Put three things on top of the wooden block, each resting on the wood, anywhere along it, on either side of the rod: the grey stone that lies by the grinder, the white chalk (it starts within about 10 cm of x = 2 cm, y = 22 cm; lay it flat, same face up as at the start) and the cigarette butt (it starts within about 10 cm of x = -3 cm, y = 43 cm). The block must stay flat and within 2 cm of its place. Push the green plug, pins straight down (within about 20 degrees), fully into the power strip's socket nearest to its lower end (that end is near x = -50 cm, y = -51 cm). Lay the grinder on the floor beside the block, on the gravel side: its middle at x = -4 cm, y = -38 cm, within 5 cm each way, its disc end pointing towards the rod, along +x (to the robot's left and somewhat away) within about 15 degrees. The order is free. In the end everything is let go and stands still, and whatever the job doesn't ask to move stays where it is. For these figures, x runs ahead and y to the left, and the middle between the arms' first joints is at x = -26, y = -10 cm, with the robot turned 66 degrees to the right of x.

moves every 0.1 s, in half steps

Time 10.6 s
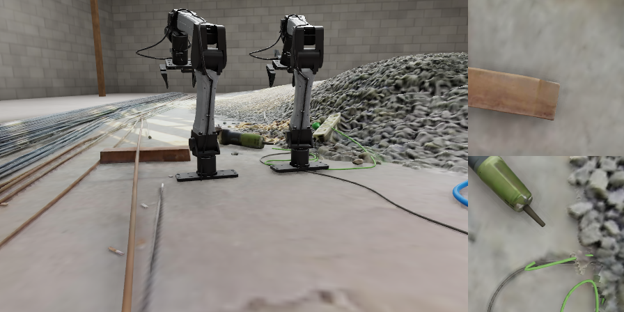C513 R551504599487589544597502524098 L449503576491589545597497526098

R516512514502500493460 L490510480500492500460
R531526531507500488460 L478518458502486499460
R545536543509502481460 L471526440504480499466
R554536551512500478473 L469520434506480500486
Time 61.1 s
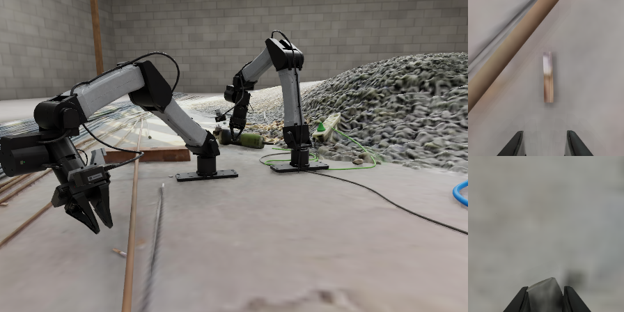C513 R502560595480598500510502599020 L437567392556573461435509425024

L502462493453496472500
L509466489462496482500
L513470486467496486500
L516478489476498488500
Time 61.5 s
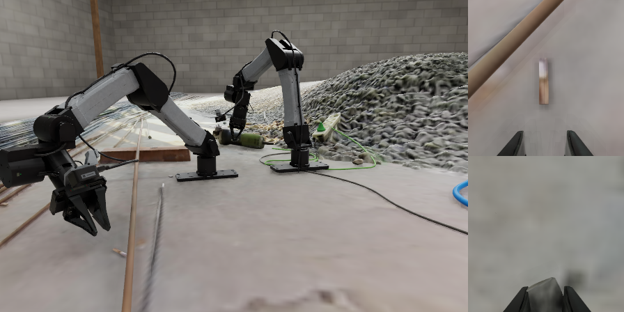C513 R502560595480598500510502599020 L436568393563560451435506424024

L512480492479498491500
L512482492481498491500
L511486495483498490500
L511488495483500490500
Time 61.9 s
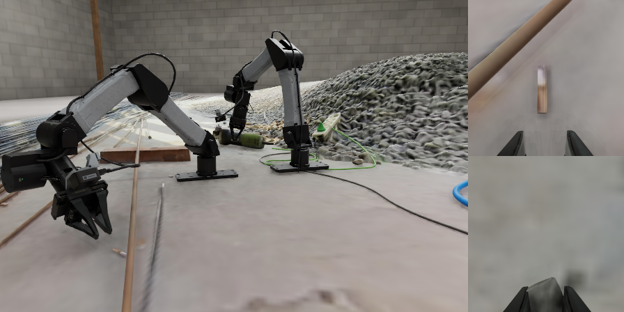C513 R502560595480598500510502599020 L437569392565554447435503424024

L512488497487500491500
L510486499490498494500
L508478498490498494500
L508478500493498496500
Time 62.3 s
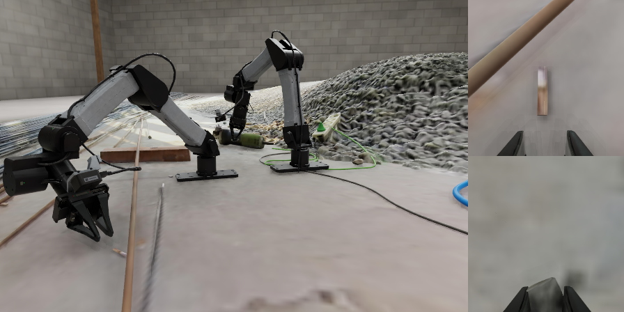C513 R502560595480598500510502599020 L437570391566553446436502424024

L508478500493498496500
L508480500495500495500
L506482500495500495500
L504484501
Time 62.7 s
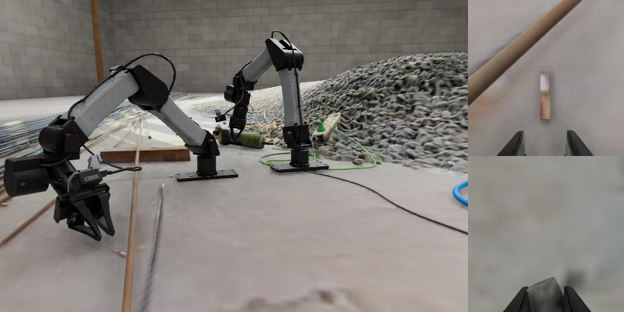C513 R502560595480598500510502599020 L438569391567551445436502423024

L502482499
L502486499
L500492500
hold
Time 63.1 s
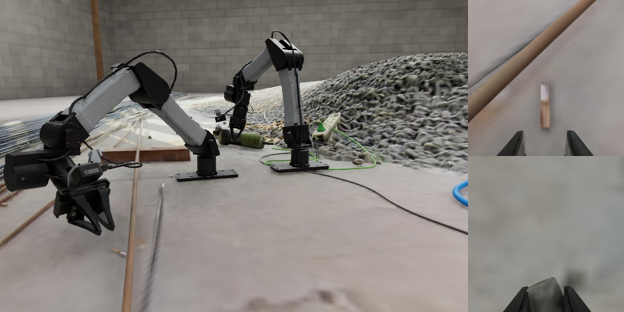C513 R502560595480598500510502599020 L438567391567549444436501423024

L501506502
L501506502
L501506502
L500504500
L500504500
L500504500
L498504501
L498504501
hold
L515518487
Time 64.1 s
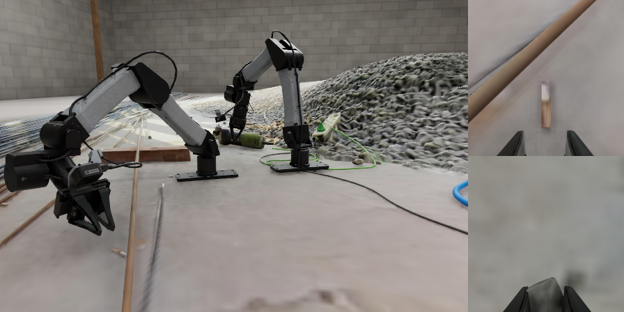C513 R502560595480598500510502599020 L438567391567549444436501423024

L532532474
L535538469
L540538466
L527530470
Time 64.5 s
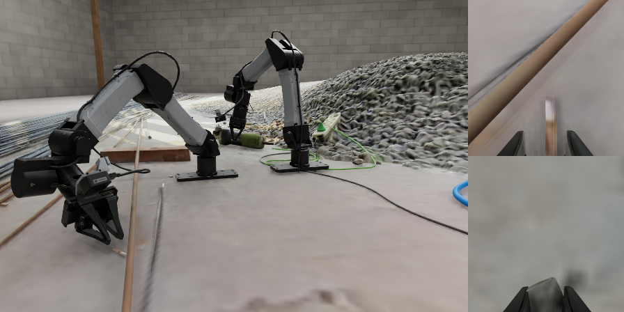C513 R502560595480598500510502599020 L444570388568549445436501423024

L515530479
L504530486
L506534490
L510536491
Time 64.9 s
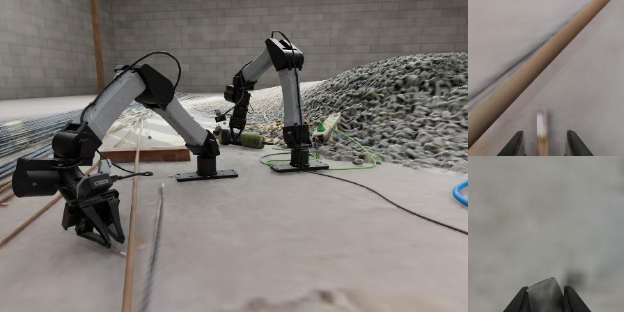C513 R502560595480598500510502599020 L444570386567548443435500424024

L514542492
L512540497506500500500
L508538500506502500500
L504538501506502500500
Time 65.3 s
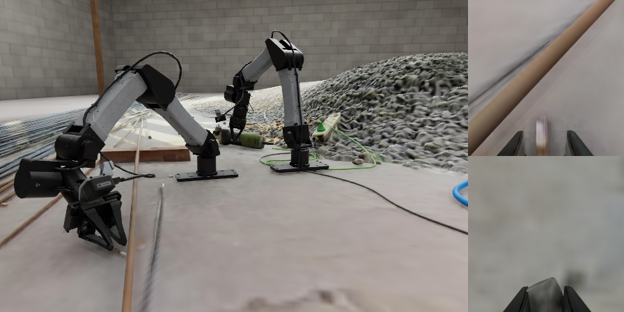C513 R502560595480598500510502599020 L446571385567548443435500424024

L504536501506502500500
L502530499505500503495
L502530501507500502495
L504530501506500500492
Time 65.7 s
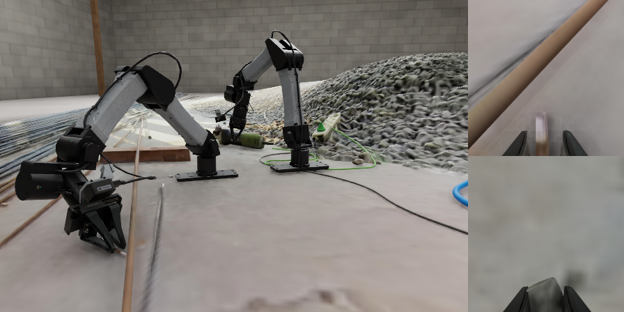C513 R502560595480598500510502599020 L446573385566549443435500424019

L504524501504500501492
L502512499502500499494
L501512502
L499512502
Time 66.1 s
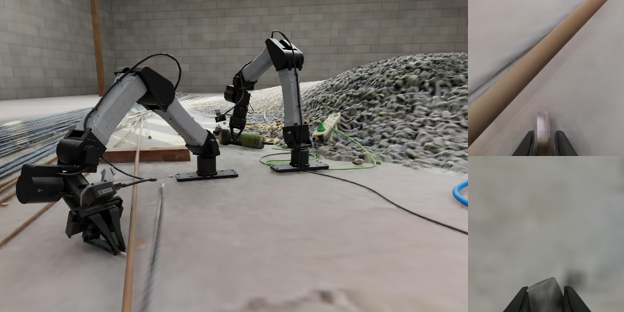C513 R502560595480598500510502599020 L446574384567548443435500424012

L499512502
L499512502
L499512502
L499512504
L499512504
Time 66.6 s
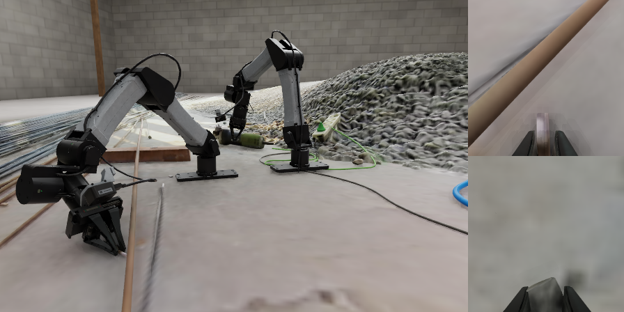C513 R502560595480598500510502599020 L446574384567548443435500424012

L499510504
L499510504
L499508504
L499508504
L499508502
L499508502
L499508502
L499508502502500501495
L499508502502500501495
L498508501503500503495
L498508501503500503495
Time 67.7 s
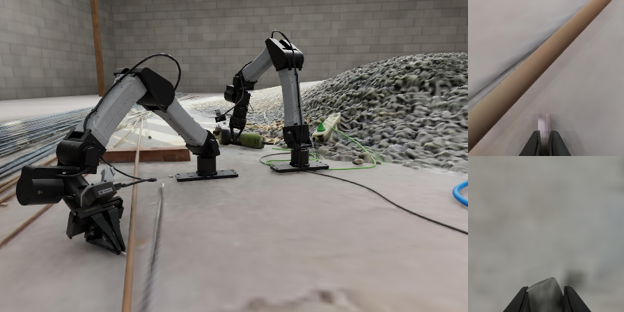C513 R502560595480598500510502599020 L447574385568547443435502424006

L496508501503500503495
L496508501501500504495
L491492498501500504506
L484476496
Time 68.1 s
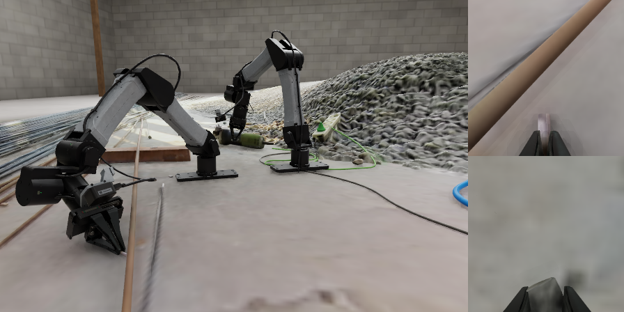C513 R502560595480598500510502599020 L447574384568547444435503424006

L471434494
L462394490
L471370494
L485354500491500496500
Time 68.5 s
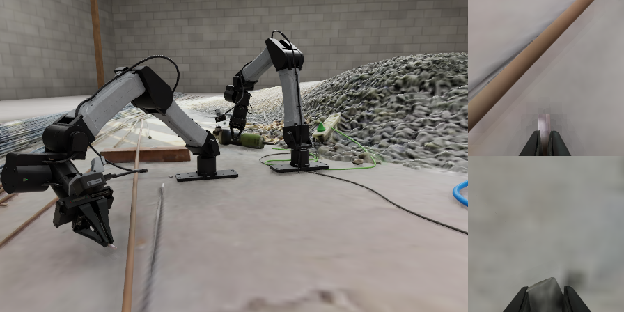C513 R502560595480598500510502599020 L442568382565554446435502424006

L498384509492500492500
L505402509490498493500
L502402499484498496500
L498400492479498498500
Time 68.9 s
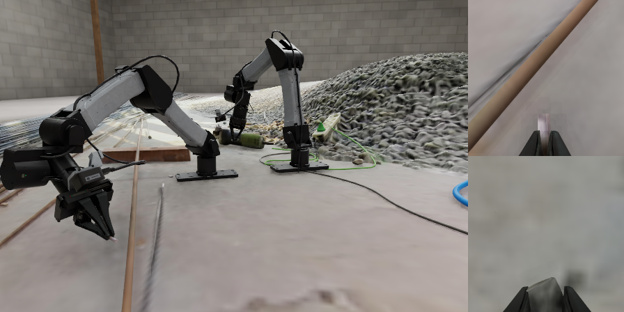C513 R502560595480598500510502599020 L443566384566555449435508425006

L497402490477498498500
L497406490477498498500
L497408490477498498500
L500416492479498498500
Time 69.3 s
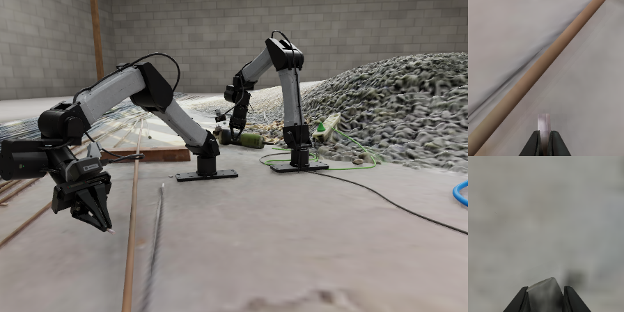C513 R502560595480598500510502599020 L442560384566554447435505424006

L502438493482498497500
L505468496491498496500
L506498498
L502510501
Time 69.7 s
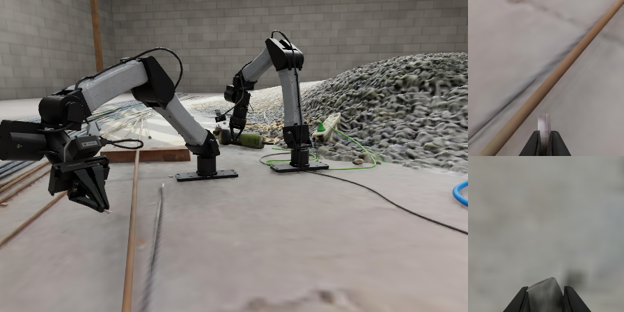C513 R502560595480598500510502599020 L442553383567549444435500424006

L502512499
L502514499
L500514500
L500512500
L500512500
L502512499
L500512500
L500512500
R473496491500494500500 L490512530513512501500
R443494483500488500500 L481512557524524504500
R446494484500488500500 L482506553520522505500
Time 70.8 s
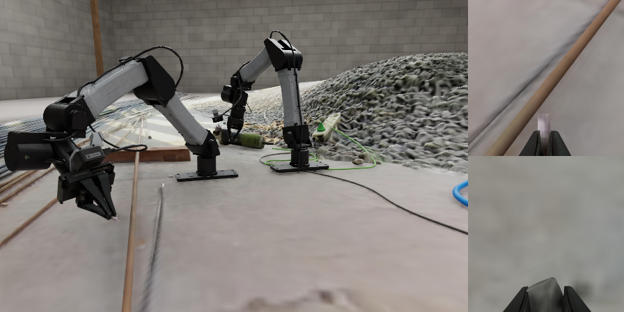C513 R498560593480598499505502600020 L443559389566552446433510427006

R436488487502490501500 L465474553516530514500
R434486485502492499500 L457460554514534519500
R448486494 L469466546511528516500
R438488486500492500500 L464472550514530515500
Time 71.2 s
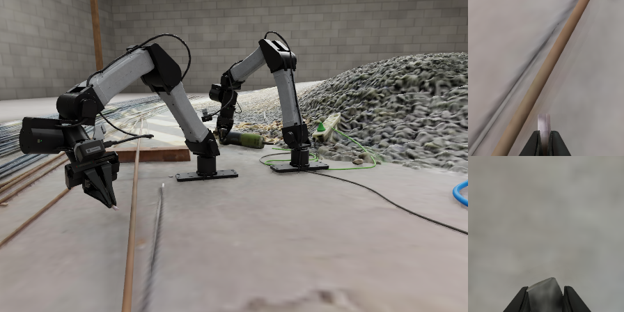C513 R488559590479598499498501600020 L439556398557560443423514437006

R437490482499490498500 L462484556518536514500
R451492489499494498500 L470490550516530512500
R441490483499492498500 L464482556516534514500
R438488480499492498500 L458480559517538516500
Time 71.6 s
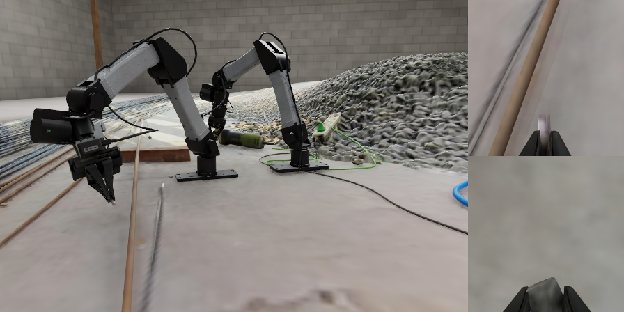C513 R479558588479598497492501600020 L436557407547567443415518451006

R449490489499494498500 L468482550514530513500
R443490483500492500500 L464482556516536512500
R440492477498490499500 L461486563518540514500
R450492485499494498500 L471490554515534510500
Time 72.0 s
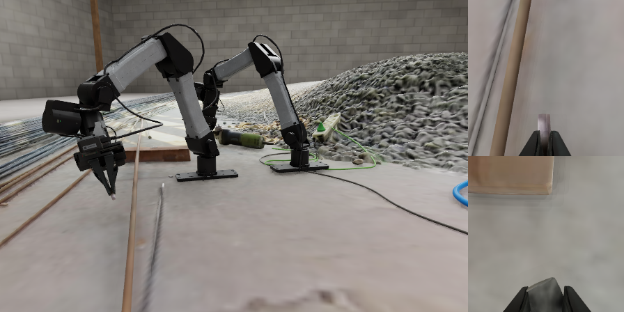C513 R469557585479598496486501599020 L433556416537574444408521467006

R443492481499492498500 L464484558514538513500
R442492477499490496500 L461484563516540514500
R427490477499488496500 L462488579520548513500
R422490472499486498500 L457486583520552513500
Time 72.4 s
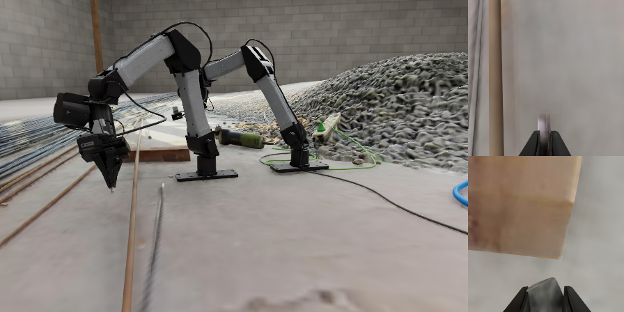C513 R459555583479598495479500598020 L430556425526579445403521484006

R427492471499486496500 L457488585520554513500
R431494469496488495500 L457490583520556513500
R439508474496488495500 L457492583520556513500
R444524472496490495500 L459492582518556514500
